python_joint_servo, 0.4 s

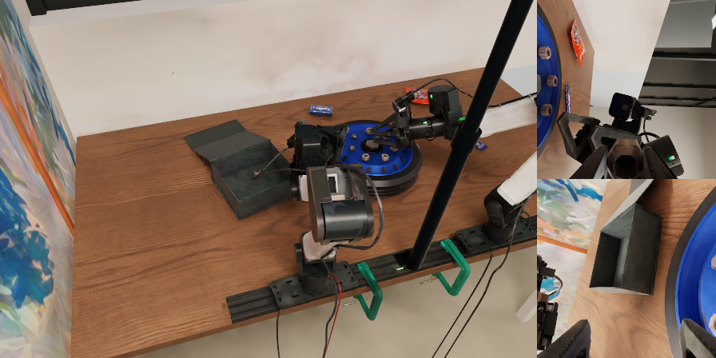R joints 18 76 31 21 -43 45, 303 -39 175, 44 84 -33, 27 -47 -84, 52. L joints -12 63 16 46 42 -90, 284 81 231, 60 -80 -2, 2 -1 100, 20. Camera -487 511 912, 68 -21 -70, -29 -96 0
right.servo_j([0.316, 1.335, 0.538, 0.368, -0.750, 0.785])
right.gripper.move(0.052)
left.servo_j([-0.209, 1.103, 0.287, 0.800, 0.738, -1.569])
left.gripper.move(0.020)

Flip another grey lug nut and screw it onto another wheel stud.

right.servo_j([0.239, 1.495, 0.498, 0.988, -1.293, 0.201])
left.servo_j([-0.388, 1.138, 0.311, 0.807, 0.731, -1.569])
left.gripper.move(0.013)
